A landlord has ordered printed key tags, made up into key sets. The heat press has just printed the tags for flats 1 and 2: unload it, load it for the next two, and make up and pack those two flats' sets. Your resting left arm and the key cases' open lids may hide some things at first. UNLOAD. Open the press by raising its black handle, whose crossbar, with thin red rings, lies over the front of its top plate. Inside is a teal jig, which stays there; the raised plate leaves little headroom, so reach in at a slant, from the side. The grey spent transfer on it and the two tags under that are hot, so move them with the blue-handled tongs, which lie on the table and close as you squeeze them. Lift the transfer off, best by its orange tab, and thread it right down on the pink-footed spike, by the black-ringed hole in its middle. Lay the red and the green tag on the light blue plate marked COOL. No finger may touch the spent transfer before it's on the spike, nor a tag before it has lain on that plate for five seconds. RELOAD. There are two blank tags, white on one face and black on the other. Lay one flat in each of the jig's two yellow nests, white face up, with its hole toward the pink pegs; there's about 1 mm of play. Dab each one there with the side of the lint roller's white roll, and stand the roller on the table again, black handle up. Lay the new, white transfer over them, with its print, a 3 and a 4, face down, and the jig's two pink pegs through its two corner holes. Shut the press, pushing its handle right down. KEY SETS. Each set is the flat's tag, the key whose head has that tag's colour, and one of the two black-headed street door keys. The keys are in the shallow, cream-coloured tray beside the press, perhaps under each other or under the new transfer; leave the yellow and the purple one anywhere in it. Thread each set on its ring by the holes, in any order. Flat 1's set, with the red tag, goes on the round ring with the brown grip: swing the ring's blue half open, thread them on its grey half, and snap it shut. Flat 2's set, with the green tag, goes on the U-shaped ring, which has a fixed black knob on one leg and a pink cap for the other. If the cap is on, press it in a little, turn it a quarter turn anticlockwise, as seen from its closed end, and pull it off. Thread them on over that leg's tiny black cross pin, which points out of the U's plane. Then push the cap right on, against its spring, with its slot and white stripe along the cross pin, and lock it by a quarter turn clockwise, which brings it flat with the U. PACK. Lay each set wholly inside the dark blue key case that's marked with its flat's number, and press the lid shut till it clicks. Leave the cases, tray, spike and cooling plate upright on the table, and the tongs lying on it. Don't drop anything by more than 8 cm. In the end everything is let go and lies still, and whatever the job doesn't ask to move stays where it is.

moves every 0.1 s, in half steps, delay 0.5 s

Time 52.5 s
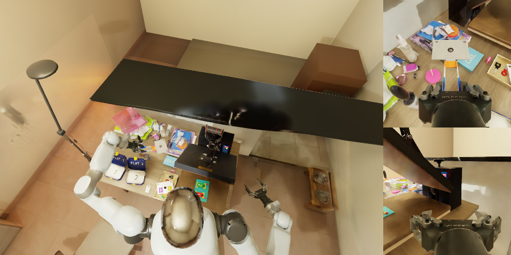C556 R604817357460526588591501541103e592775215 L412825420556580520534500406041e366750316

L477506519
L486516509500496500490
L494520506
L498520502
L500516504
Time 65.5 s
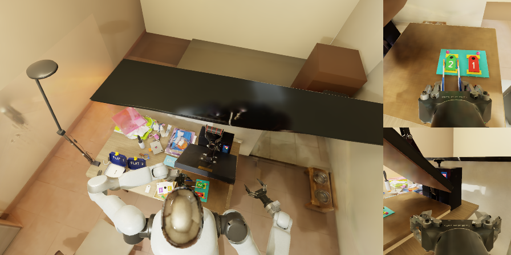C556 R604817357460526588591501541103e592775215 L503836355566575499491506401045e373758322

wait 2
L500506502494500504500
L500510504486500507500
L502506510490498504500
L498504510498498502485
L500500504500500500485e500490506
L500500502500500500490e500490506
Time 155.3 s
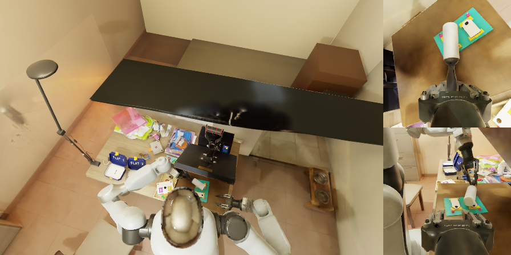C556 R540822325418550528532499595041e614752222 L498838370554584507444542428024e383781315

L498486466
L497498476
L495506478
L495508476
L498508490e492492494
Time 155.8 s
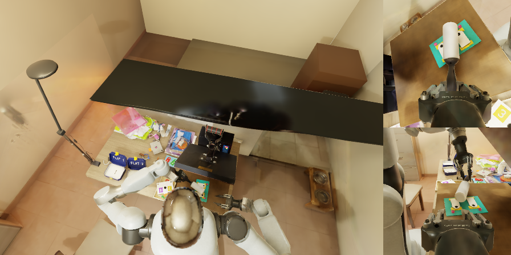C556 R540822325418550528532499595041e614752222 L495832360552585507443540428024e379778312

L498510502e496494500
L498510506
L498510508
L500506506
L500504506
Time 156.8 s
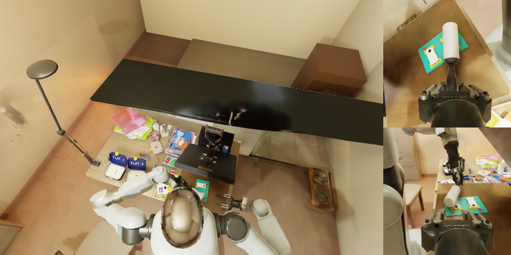C556 R540822325418550528532499595041e614752222 L494837353552585507443540428024e375777307

L500498504
L500498504
L500498504
L500498504
hold
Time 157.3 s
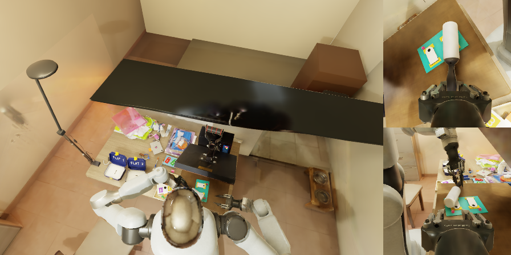C556 R540822325418550528532499595041e614752222 L494839353552585507443541429024e375777307

hold
L498474504502500502490
L496450506
L483444521508502506490
L464456536511500512490
L454468544513500513490
L454472544513500513490
L452476542513500513490
L454474544513500513490
L452476544513500515490e485458517
L452476546513500515490e485454517
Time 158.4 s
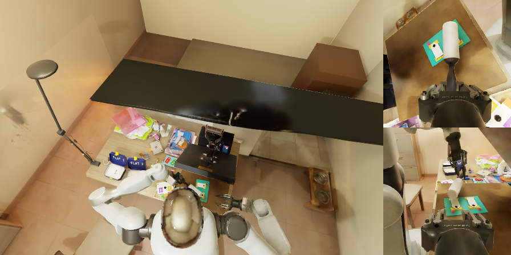C556 R540822325418550528532499595041e614752222 L489830358546588511441540430024e374773310

L448480544513500515490
L450480544513500513490
L450480542511500514490
L450480544511500516490e488462511
L450482546513500515490e489458513
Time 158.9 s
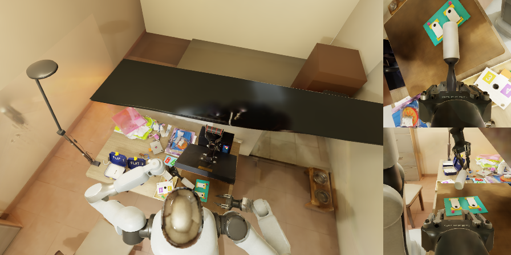C556 R540822325418550528532499595041e614752222 L477824370534591521436540435024e371766314

L448482546513498515490
L450484544513498517490
L450486544513500517490
L450490544513500517490e492470504
L448492546513500517490e492468506
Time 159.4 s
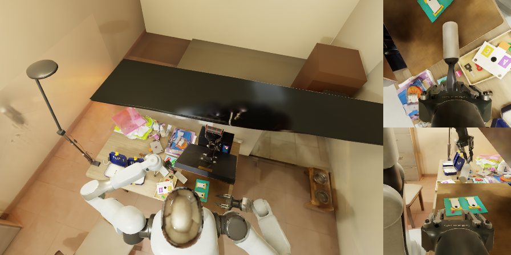C556 R540822325418550528532499595041e614752222 L464819381522592531430537439024e369758316

L448492546515500517490
L448494546515498519490
L450496544513498519490
L454496546513500517490
L452498546513500519490e500480508
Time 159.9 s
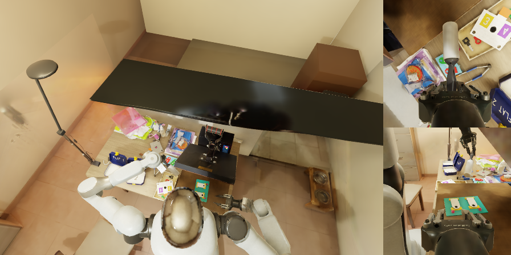C556 R540822325418550528532499595041e614752222 L451816393507590543425533443024e368752318

L452498546515498519490e500478510
L452496546515498519490
L454498544513500519490
L454496546513500519490
L452498546513498519490
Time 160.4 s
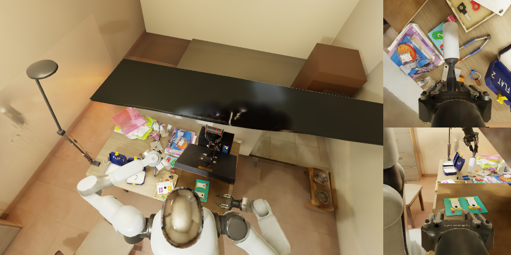C556 R540822325418550528532499595041e614752222 L438814406492584554420527446024e368749319

L452498548515498519490
L452498548515498519490
L452500544513498519490
L452500544513498519490
L452500544513498519490
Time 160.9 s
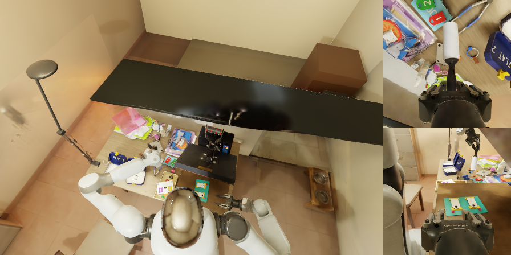C556 R540822325418550528532499595041e614752222 L425813418476572565417519448024e368747321

L452500546513498519490e511498514
L450500546513498519490e511500516
L448496548513498521490
L448498546515498521490
L450502544515498519490
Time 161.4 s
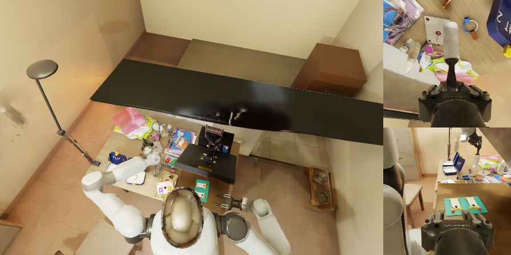C556 R540822325418550528532499595041e614752222 L412812431463557573415511449024e371748323

L457526534509498516490
L471540523506498510490
L482534511502498506490
L490528504
L498526502
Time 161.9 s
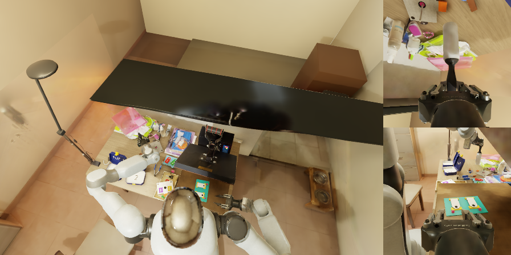C556 R540822325418550528532499595041e614752222 L400811443454539580414502449024e374749327

L502530498
L500524500e504524494
L500516502e504522492
L500514500
L502510500
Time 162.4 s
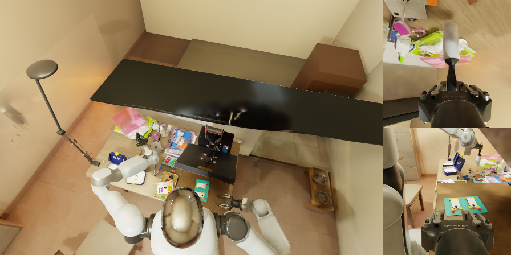C556 R540822325418550528532499595041e614752222 L395818448450532580415498448024e377753329

L502512500
L500514500
L502512500
L502506500
L502504500
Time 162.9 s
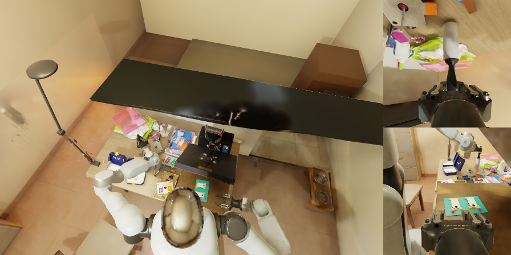C556 R540822325418550528532499595041e614752222 L395824448450532580415498448024e379758329

L502504498500500500531
L502504498500500500531
L502504498498502500526
L500502500500500500509
hold
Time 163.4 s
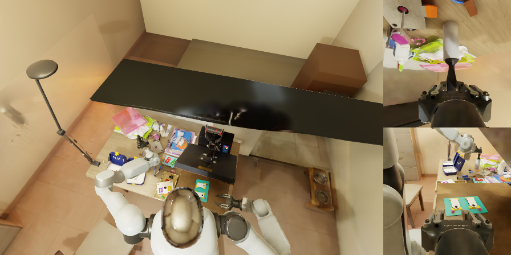C556 R540822325418550528532499595041e614752222 L395826448450532580415498448024e379759329

hold
hold
hold
hold
hold
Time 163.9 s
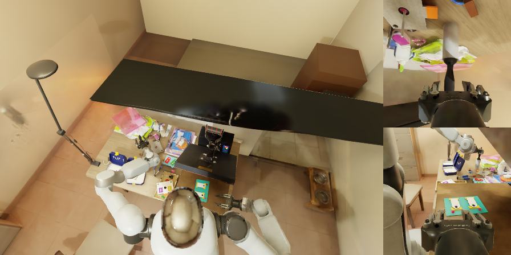C556 R540822325418550528532499595041e614752222 L395826448450532581415498448053e379759329

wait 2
L515490477
L528480455
L542482446496502494500
L544482448496500490500
L544488452491494478540e487506483
L548498456487492469540e489508482
L544498458486490467534
L542498458487490469515
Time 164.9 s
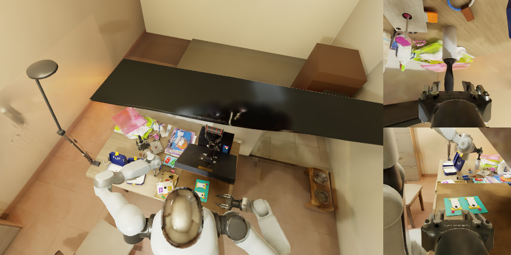C556 R540822325418550528532499595041e614752222 L397825443449532580415498447054e379759328

L542498458487490469505
L542496458487490469500
L542496458487488469500
L540496458487488469500
L538500456487488469500
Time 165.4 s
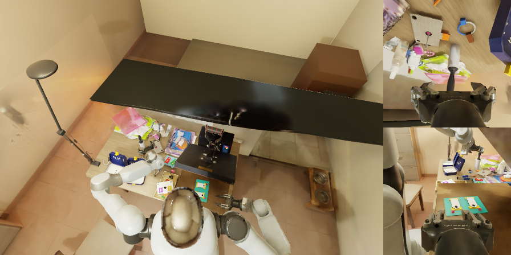C556 R540822325418550528532499595041e614752222 L409824430454552572420511441096e375758325

L536504452485488469500
L534508450485488469500
L528508451487488471500
L526514449487488471500
L526516449485486471500
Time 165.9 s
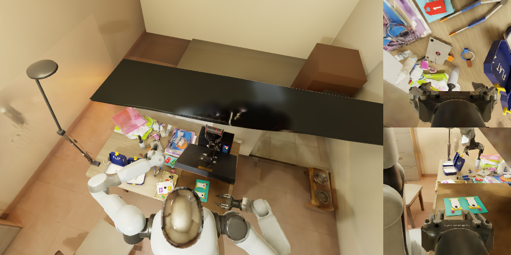C556 R540822325418550528532499595041e614752222 L421825418465573559432524430099e374758323

L522516447485486471500e479492473
L522516449487486469500e477490467
L518518447485486471500
L520520445485486471500
L520520445487486471500
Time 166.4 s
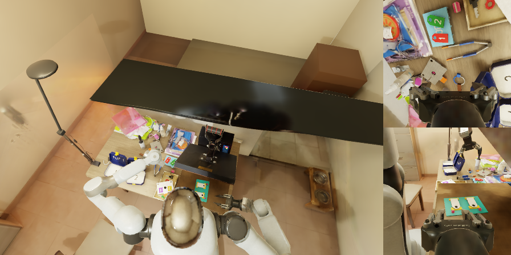C556 R540822325418550528532499595041e614752222 L429828404483588544449530419099e371758318

L520520445485486473500
L521520443485484473500
L522520445485484471500
L521520441485484473500
L522518445485482475500
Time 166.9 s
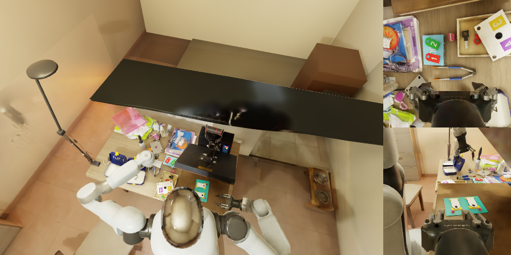C556 R540822325418550528532499595041e614752222 L436834390505595529469529410099e365758309

L525518443485482477500
L526518445485482477500
L526516447487484479500
L520514457489486484500
L518510463491488486500
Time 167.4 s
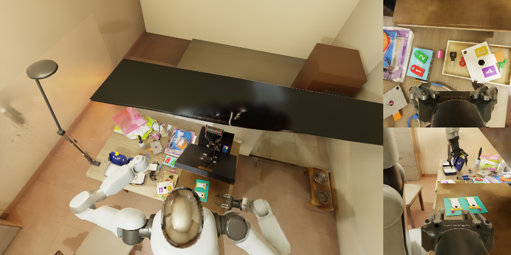C556 R540822325418550528532499595041e614752222 L442839375527595518490521403099e361758298

L509504480496494492500
L505504484496496496500
L511502483496494494500
L509504482496494494500
L505502486496494494500
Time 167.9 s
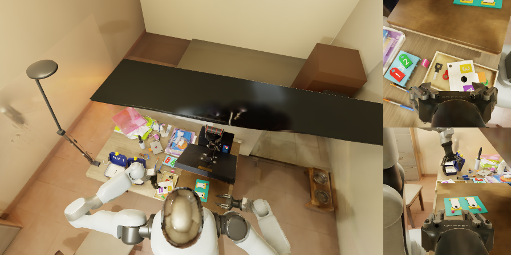C556 R540822325418550528532499595041e614752222 L449844362543590512508509401099e358757289

L505500488496496494500
L506502490498496496500
L504502490498496496500
L505500488498496496500
L504500494
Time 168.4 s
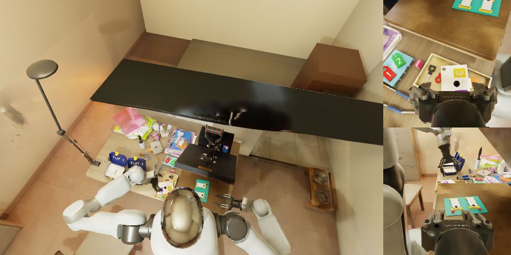C556 R540822325418550528532499595041e614752222 L452846358547588510514504401099e358756286

L502498496
hold
hold
hold
L510516502
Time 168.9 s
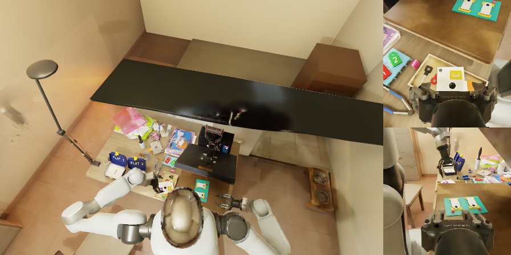C556 R540822325418550528532499595041e614752222 L453846355550586510518501402099e357756285

L520536505
L524544505
L516538505
L512528505
L510524506
L510520506
L508516504
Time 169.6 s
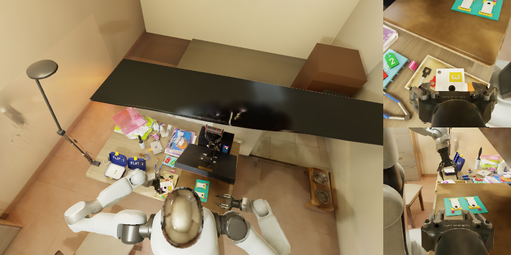C556 R540822325418550528532499595041e614752222 L456850355550586510518501402099e359759285

L506514504500498500500
L502512504
L504512500e500496508
L504512502e500496510
L504512502
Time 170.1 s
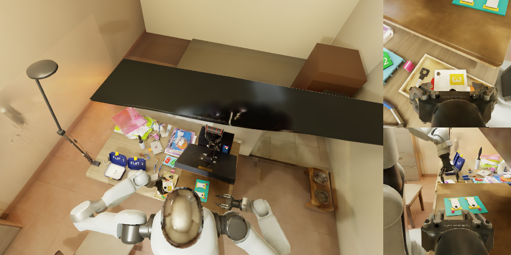C556 R540822325418550528532499595041e614752222 L460857356550586510518501402099e361765288

L500508504
L502504502
L500502502502500500473
L502500502502500500473
L502500498500500500481
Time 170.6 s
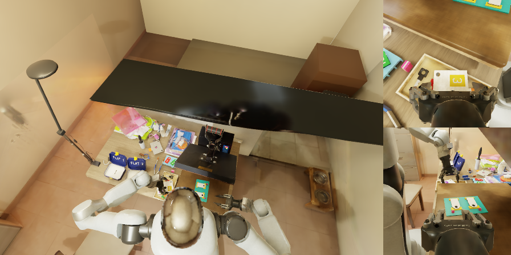C556 R540822325418550528532499595041e614752222 L461860357550586510519501402099e362766289

L500500500500500500489
L500500500500500500489
L500500500500500500489
hold
hold
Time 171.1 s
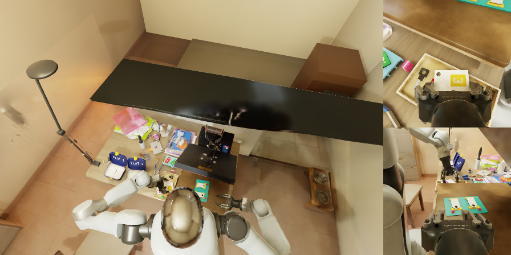C556 R540822325418550528532499595041e614752222 L461860357550586511519501402084e362766289

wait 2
L500470500500502500490
L498440500502504500490
L500452506
L498476504510514506490
L494486502515526511490
L492484506519530511490
L492490508519528511490
R477502515498500504485 L490494506519528513490
R451502528494500508485 L492492506519530513490
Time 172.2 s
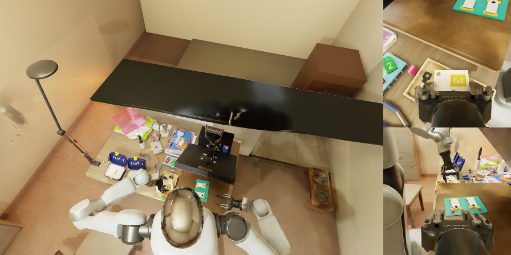C556 R540822325418550528532499595041e614752222 L460853357550586511516504401084e361763289

R439502533492500510489 L492492504517530513490
R439502533492500508500 L492492506519528513490
R441504531494500508500 L492492506519528511490
R439502533494500510500 L494492502517530511490
R441504533492500510500 L492494506519528513490
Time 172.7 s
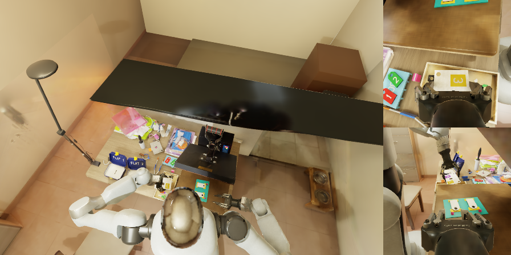C556 R537822327417549528532501595033e615753224 L458851359542589514488521403084e360760292

R443504535492500508500 L492494506519528513490
R441504535492500508500 L492492502517530513490
R442504537494502510500 L490492506519530513490
R442504537494502510500 L492492506519528513490
R442504537492502508500 L492494504517528513490
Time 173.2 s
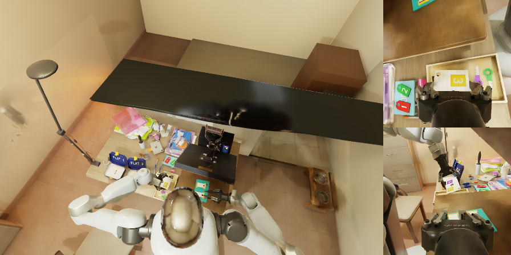C556 R521822336413543526533510594027e620763238 L456849362536591519460534415084e360758294

R442504537494502508500 L494492504517530513490
R442504537494500510500 L490494506519530513490
R442504537492500510500 L492494506519528513490
R442504537492502508500 L492494504517528513490
R442506537494502508500 L494492504517530511490
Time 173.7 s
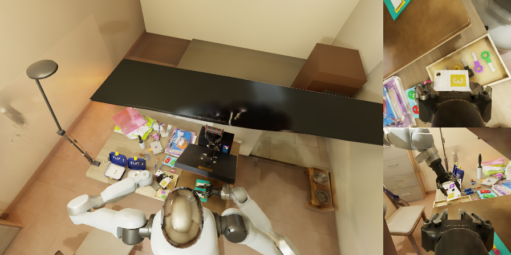C556 R506823344410537524532519593027e616778249 L453847364530592526435540436084e359756294

R442506537494502508500 L490492506519528511490e495494484
R444506537492502508500 L490494506519528513490e495496484
R442504537492502508500 L494494504517528513490
R442506537492502508500 L492494504517528513490
R442506537492500508500 L492496504517528513490
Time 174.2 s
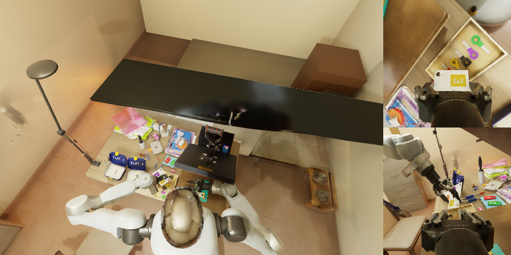C556 R490823353408531523531527591027e606793259 L451846366527590534415539464084e358753293

R467508523494500504500 L496498500508516508490
R471506521496502504500 L496498498506514506490
R467506522494502506500 L494496504510518508490
R463504520494500506500e479512531 L492498504510518510490
R481506513e497502524 L498500500506510506490
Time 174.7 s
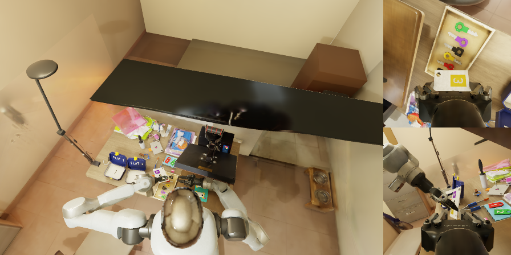C556 R475824362406524522530535589027e594804268 L449844368526587542405532494084e357751290

R484506511 L498500498504506504490
R483504513498500502500 L498498500506508504490
R483502513 L496500500504510504490
R486504509498500502500 L496500498502508504490
R488504507 L494500502504506504490
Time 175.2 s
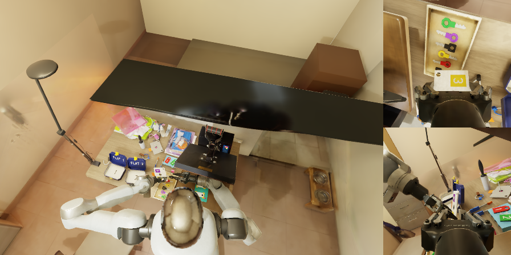C556 R467824367405521522529541587027e586808274 L448844369527585546404524511084e356749288

R488504509498502502500 L496498502504506502490
R488502509 L496500500502504502490
R488502507498500502500e503498518 L494500500502504504490
R492502506e509496520
R500506504
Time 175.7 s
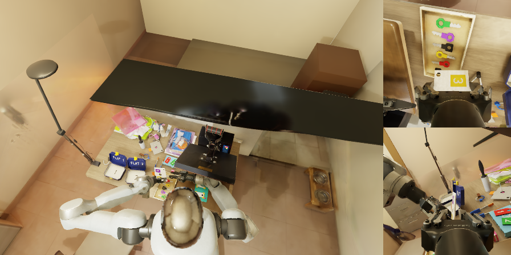C556 R463825369404519522528542587027e584809277 L448843369527584547404521518084e355748287

R502506502
R502504502
hold
hold
hold
